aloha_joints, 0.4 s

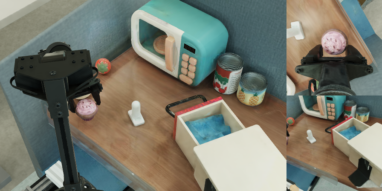R joints 55 12 25 -14 52 6, 201 228 52, 18 -13 -98, -82 52 -22, 47. Camera -160 -306 763, 48 47 -74, 70 -72 0
[0.958, 0.211, 0.435, -0.241, 0.907, 0.097, 0.91]

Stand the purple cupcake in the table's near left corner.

[0.958, 0.265, 0.457, -0.248, 0.853, 0.108, 0.69]
